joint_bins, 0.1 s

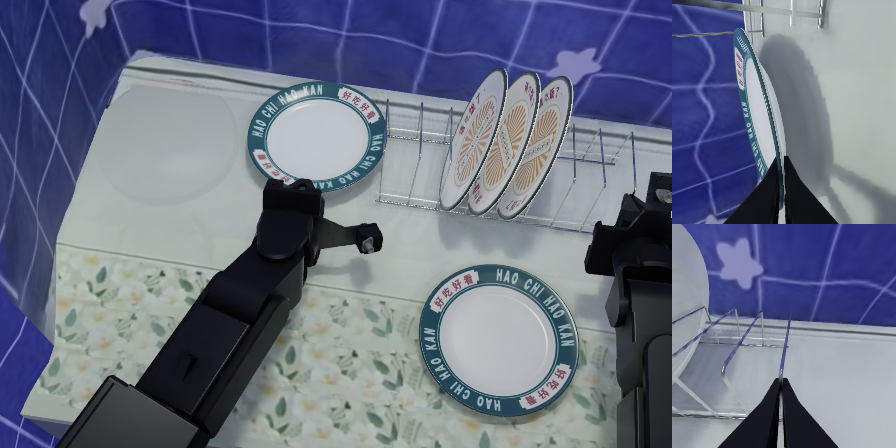R joints -15 7 1 -77 -3 1 23, 569 -249 86, 93 -2 -37, 0 -100 6, 2. L joints 20 -6 -24 69 -68 -20 -21, 569 130 31, 90 0 -44, -44 0 -90, 3. Camera 110 19 811, 47 7 -88, 15 -99 0

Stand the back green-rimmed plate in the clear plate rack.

128 128 128 128 128 128 128 0 127 124 130 144 131 115 124 0
